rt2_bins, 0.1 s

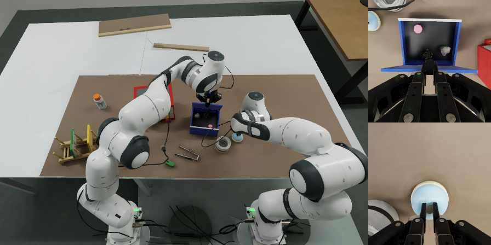R 422 -273 52, -5 0 -100, 13 -99 -1, 13. L 511 -75 232, 3 0 -100, 11 99 0, 13. Camera -143 49 1130, 51 0 -86, 0 -100 -1

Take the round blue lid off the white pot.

0 128 128 128 128 127 127 255 128 128 128 128 128 128 254
